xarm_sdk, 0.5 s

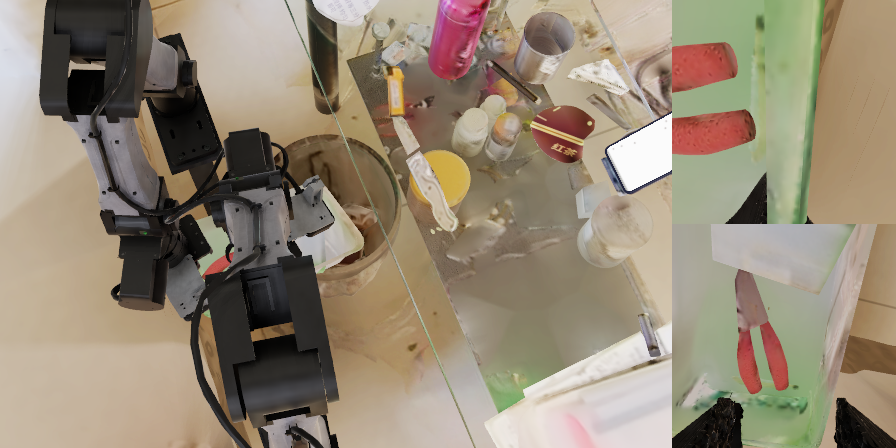R 42 24 158, -4 10 -99, 19 -98 -11, 48. L -68 69 60, 10 -4 -99, -98 -18 -9, 2. Camera 17 -329 1247, 12 31 -94, 94 -35 0
right.set_servo_cartesian([42.2, 24.0, 157.6, -173.9, 0.9, 11.4])
right.set_gripper_position(433)
left.set_servo_cartesian([-68.0, 69.2, 60.0, -174.6, -3.2, -79.9])
left.set_gripper_position(17)

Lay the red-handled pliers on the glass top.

right.set_servo_cartesian([33.0, 29.0, 140.6, -174.8, 1.5, 10.9])
right.set_gripper_position(426)
left.set_servo_cartesian([-62.3, 48.4, 66.4, -171.7, -8.3, -82.1])
left.set_gripper_position(0)
